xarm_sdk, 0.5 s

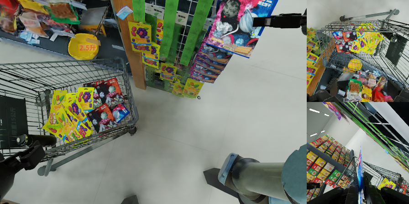R 503 -316 1208, 40 89 -21, 49 -41 -77, 10. L 371 362 1172, 49 -2 -87, 0 100 -2, 88. Camera 253 59 1717, 24 -8 -97, -31 -95 0
right.set_servo_cartesian([503.0, -315.7, 1207.7, -105.5, -36.7, -15.0])
right.set_gripper_position(102)
left.set_servo_cartesian([370.8, 361.9, 1172.5, -178.8, 29.4, -179.5])
left.set_gripper_position(850)

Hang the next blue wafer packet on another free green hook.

right.set_servo_cartesian([529.6, -332.8, 1206.7, -103.1, -38.0, -15.4])
right.set_gripper_position(99)
left.set_servo_cartesian([370.8, 362.0, 1172.5, -178.9, 29.4, -179.5])
